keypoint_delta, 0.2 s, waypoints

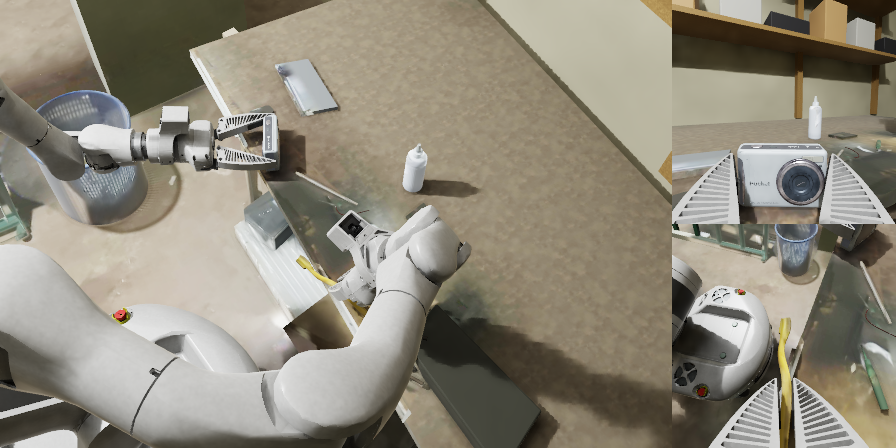R 18 1075 566, -34 90 28, 64 1 76, 14. L -120 1085 898, 100 0 6, 6 0 -100, 107. Camera 1127, 1 84 54, 100 -1 0

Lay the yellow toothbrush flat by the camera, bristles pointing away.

R499500508510499521505498504 L499498497501505487500505514
